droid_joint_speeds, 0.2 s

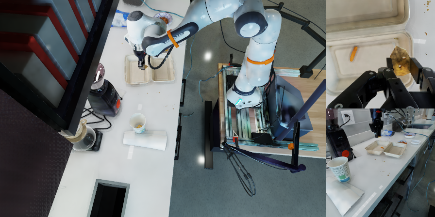R joints -3 12 1 -109 0 121 -5, 604 -16 149, 0 0 -100, -6 100 0, 32. Camera 407 732 1114, 5 -45 -89, -100 -9 -1

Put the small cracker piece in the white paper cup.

[0.16, -0.01, 0.08, -0.01, -0.03, 0.00, 0.43, 0.63]
